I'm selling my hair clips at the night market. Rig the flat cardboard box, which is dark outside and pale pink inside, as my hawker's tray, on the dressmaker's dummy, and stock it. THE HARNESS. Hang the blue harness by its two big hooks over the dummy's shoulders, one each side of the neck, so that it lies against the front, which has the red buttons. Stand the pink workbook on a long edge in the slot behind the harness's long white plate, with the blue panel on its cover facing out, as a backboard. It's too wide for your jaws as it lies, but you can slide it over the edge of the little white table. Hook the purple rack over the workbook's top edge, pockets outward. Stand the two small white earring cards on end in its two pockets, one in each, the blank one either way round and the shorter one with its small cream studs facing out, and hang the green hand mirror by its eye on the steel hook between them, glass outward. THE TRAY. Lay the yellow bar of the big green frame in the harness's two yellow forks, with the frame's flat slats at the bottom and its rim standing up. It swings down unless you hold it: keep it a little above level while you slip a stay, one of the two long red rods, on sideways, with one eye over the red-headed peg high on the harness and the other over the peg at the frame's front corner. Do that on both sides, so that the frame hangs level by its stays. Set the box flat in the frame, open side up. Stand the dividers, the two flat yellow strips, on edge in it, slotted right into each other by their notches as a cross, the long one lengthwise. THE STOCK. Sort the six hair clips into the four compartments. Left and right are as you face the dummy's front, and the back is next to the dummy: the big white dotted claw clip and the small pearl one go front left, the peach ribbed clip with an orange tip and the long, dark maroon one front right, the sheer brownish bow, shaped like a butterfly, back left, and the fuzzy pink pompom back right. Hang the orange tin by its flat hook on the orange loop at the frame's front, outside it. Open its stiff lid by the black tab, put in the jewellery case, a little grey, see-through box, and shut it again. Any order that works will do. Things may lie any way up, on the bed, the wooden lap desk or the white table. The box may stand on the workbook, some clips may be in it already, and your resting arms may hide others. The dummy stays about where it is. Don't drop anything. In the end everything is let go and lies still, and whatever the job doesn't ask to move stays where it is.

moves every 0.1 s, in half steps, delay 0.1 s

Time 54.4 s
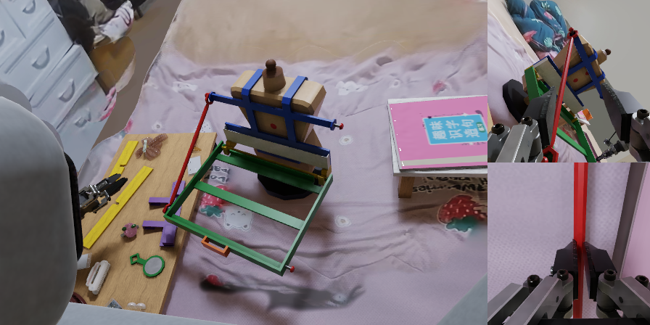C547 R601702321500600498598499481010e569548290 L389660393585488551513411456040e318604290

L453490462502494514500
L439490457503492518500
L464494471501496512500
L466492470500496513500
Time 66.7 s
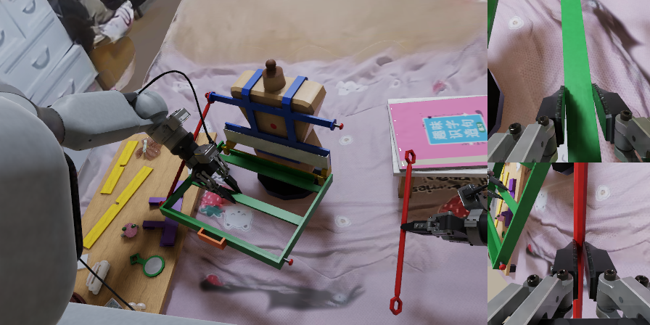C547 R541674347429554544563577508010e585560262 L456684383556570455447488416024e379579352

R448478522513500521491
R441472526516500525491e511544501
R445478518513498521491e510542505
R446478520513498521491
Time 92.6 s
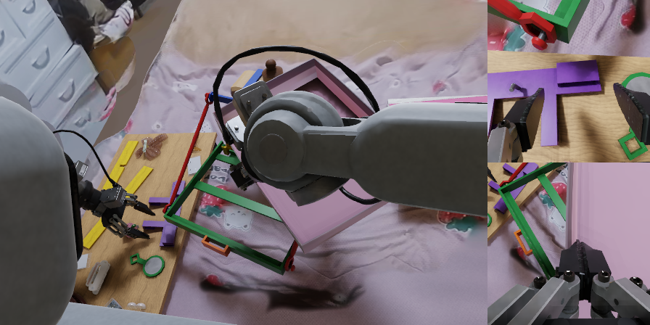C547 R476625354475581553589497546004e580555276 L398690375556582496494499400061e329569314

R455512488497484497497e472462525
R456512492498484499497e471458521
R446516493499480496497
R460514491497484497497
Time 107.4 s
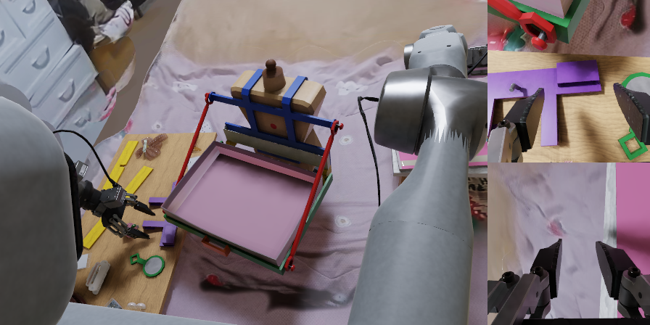C547 R602673445538576553487561422034e538581327 L398690375556582496494499400061e329569314

hold
hold
R498516501
R496532501
R496538501
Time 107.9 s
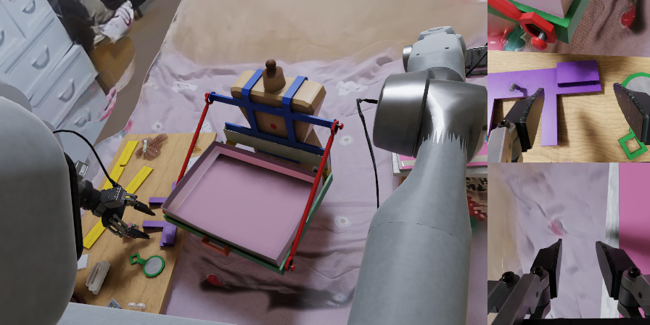C547 R602675445539575553488561422034e538583328 L398690375556582496494499400061e329569314

R497530503
R497518503
R496514501
R493508483492500500500
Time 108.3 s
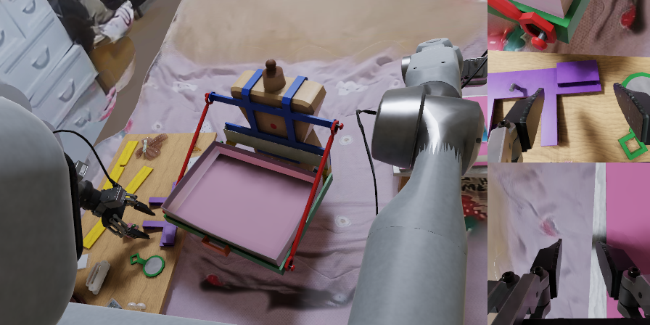C547 R602680445539575553488561422034e538588328 L398690375556582496494499400061e329569314

R489510464482500501500
R488510453476500503500
R490512451476500503500
R491512448476500503500
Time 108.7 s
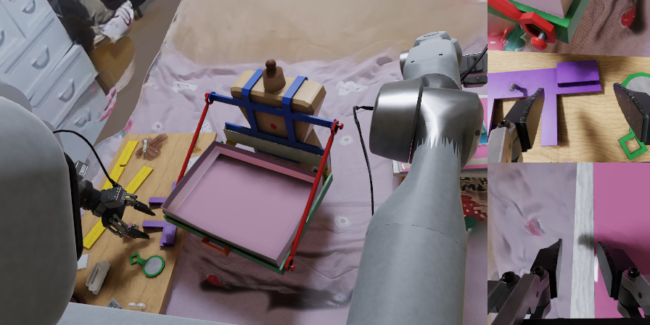C547 R600680439538582543488550415034e537584328 L398690375556582496494499400061e329569314

R490514447474502504500
R490516445473502502500
R490518447473500502500
R490508453484500503500
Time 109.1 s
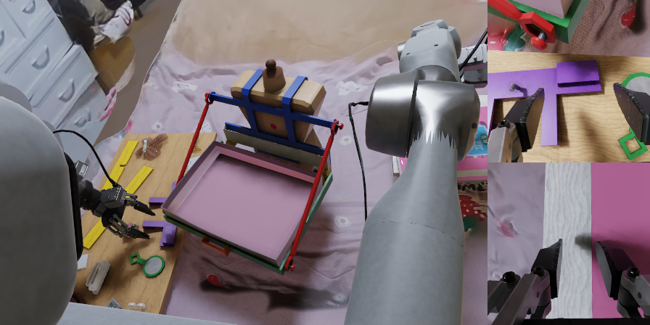C547 R599680431538588530487538408033e536582328 L398690375556582496494499400061e329569314

R493498462494502502500
R495478475e514456490
R500458494e514472490
R496466507
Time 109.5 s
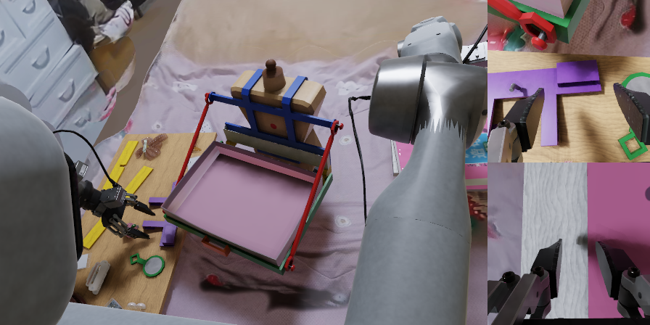C547 R598678425538589525486532406034e537576327 L398690375556582496494499400061e329569314

R497484509
hold
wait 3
R492488473506500500500
R488476445514500498500
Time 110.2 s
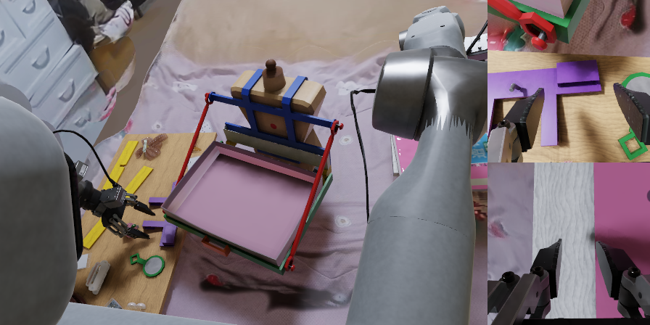C547 R598674426537589527486534407034e538572326 L398690375556582496494499400061e329569314

R491484448506500500500
R485494444504500501500
R486484439514502498500
R486476423516502499500e535414435
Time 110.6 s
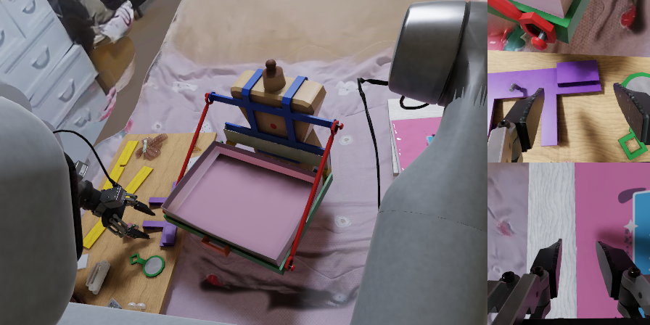C547 R596669416539584537486545412034e541554318 L398690375556582496494499400061e329569314

R484488440509500502500e531446451
R481492443511500501500
R480482441518500499500
R481486420518502499500
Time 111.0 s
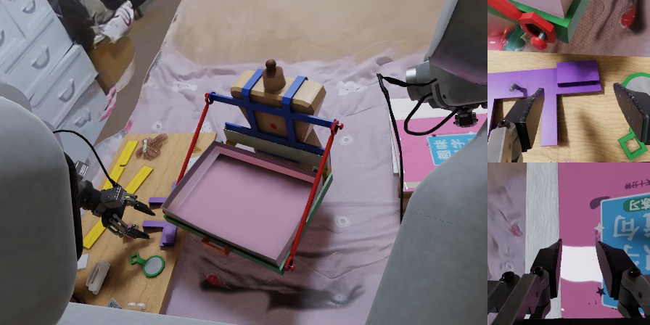C547 R594665404540579546487555418034e547542308 L398690375556582496494499400061e329569314

R484494440511502501500
R482498441513500500500
R486488437524502497500
R482498418523502500500
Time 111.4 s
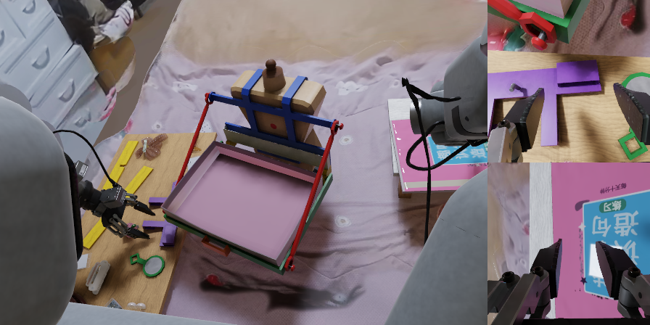C547 R592663395542572555488565425034e552537300 L398690375556582496494499400061e329569314

R476506419525502499500
R481508420529502498500e542516467
R480516433519500501500e525514484
R483526436520502498500
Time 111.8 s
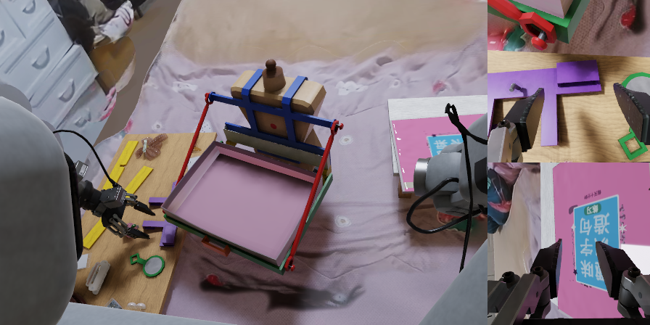C547 R589662381544558568488579440034e562539291 L398690375556582496494499400061e329569314

R485526436532502497500
R482554426533502499500
R484558440531502499500e550618514
R489546464517502501500e525578513
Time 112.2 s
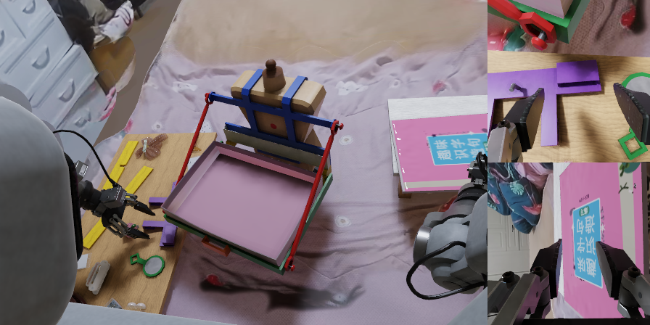C547 R586668369546536581491593464034e573556290 L398690375556582496494499400061e329569314

R496538478513502500500
R497528488520502498500
R499540482516502497500
R498534486512502499500e525574484
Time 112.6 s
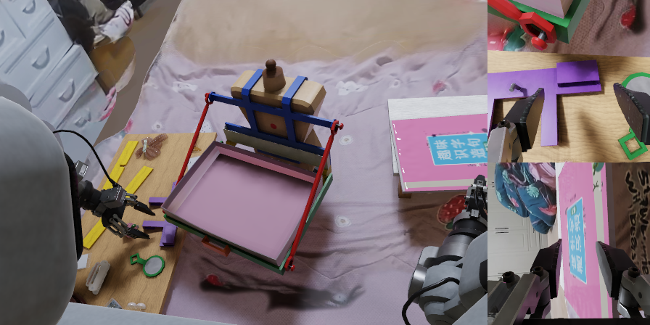C547 R585673366547527584491596474034e577570292 L398690375556582496494499400061e329569314

R500518494506500498500e526548469
R505514494506502500500
R502512499508502500500
R501516496506500498500
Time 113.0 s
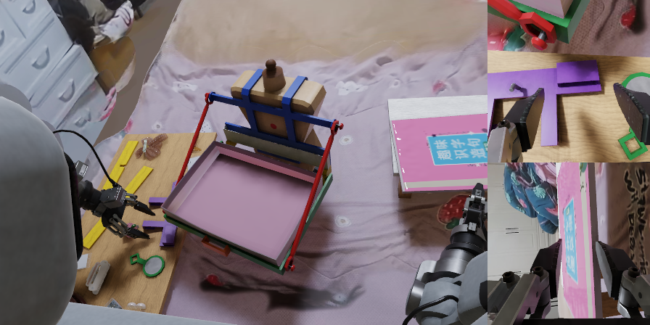C547 R585677364548521585492598481034e580581288 L398690375556582496494499400061e329569314

R499516498506500498500e515542475
R499514498508500498500e519546465
R506516492506502500500
R501508498
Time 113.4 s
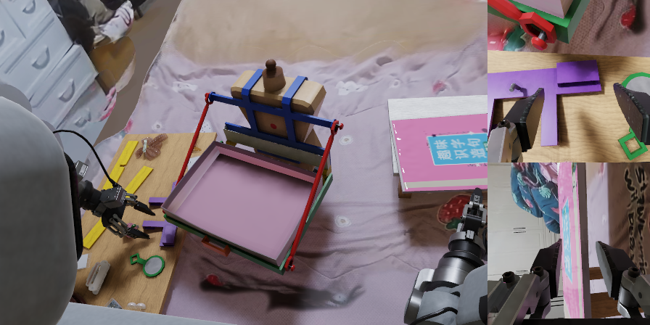C547 R584680364548517586493599485034e582587286 L398690375556582496494499400061e329569314

Re503510491
Re503506491
R503502497
hold
